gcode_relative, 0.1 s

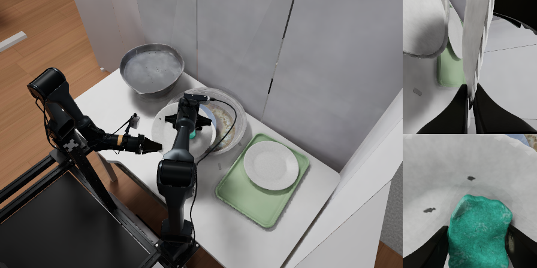R 312 -63 213, 23 28 -93, 62 -78 -8, 56. L 182 -36 189, 65 -71 -26, 2 -32 95, 5. Camera -173 -561 1198, 42 37 -83, 66 -75 0

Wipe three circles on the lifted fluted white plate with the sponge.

T1 G91 G1 X0.0 Y0.0 Z0.0 A0.0 B0.0 C0.0 S40.4
T2 G91 G1 X0.0 Y0.0 Z0.0 A0.0 B0.0 C0.0 S0.0
